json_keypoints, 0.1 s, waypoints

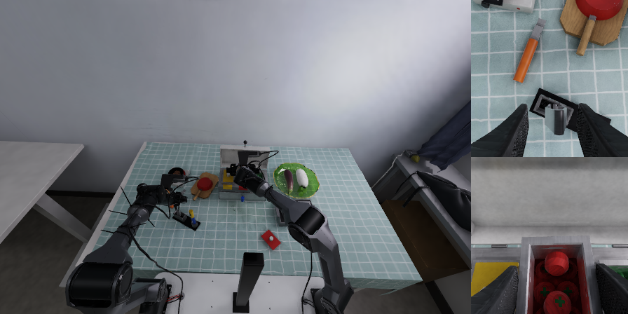R 480 2 187, 75 -2 -66, 0 -100 2, 60. L 315 293 160, 46 -1 -89, -3 -100 -1, 38. Camera -110 38 865, 70 0 -71, 2 -100 2
{"right": {"points": [389.6, 4.2, 266.8, 479.7, 42.1, 186.5, 479.5, -37.8, 188.4]}, "left": {"points": [260.6, 294.3, 267.1, 314.5, 264.1, 160.2, 316.3, 322.3, 160.5]}}

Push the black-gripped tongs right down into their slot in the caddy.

{"right": {"points": [392.1, 5.6, 263.7, 477.1, 33.8, 175.9, 476.0, -39.5, 182.0]}, "left": {"points": [261.8, 291.4, 262.7, 315.5, 261.1, 155.7, 317.2, 319.6, 156.0]}}
